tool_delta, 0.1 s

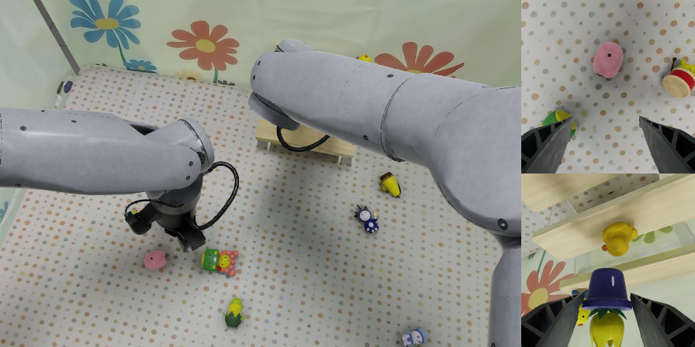R 120 632 495, 32 72 62, -82 -11 56, 38. L -143 747 246, -11 99 -10, -60 1 80, 57. Camera 819, 0 90 43, 100 0 0

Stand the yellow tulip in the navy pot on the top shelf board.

R472505519496487484481 L491476495491504543504
